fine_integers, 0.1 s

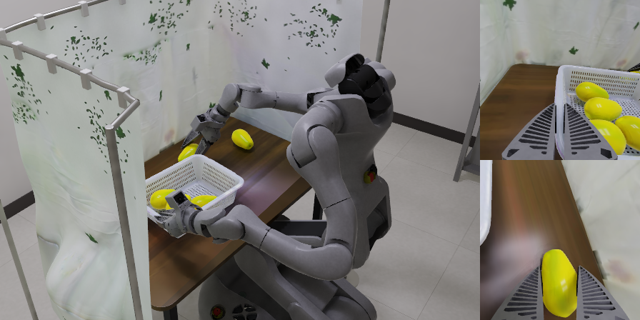R 649 -58 44, 49 27 -83, 86 -31 41, 65. L 430 344 103, 86 -20 -48, -16 -98 13, 14. Camera -551 1284 1235, 48 -67 -56, -81 -58 0
64872,-5821,4366,23045,17892,8899,6493,43028,34423,10264,25459,-1038,14899,1382

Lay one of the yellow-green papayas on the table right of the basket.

64803,-5622,4252,23075,17946,8870,5788,43035,34406,10262,25468,-1023,14895,722
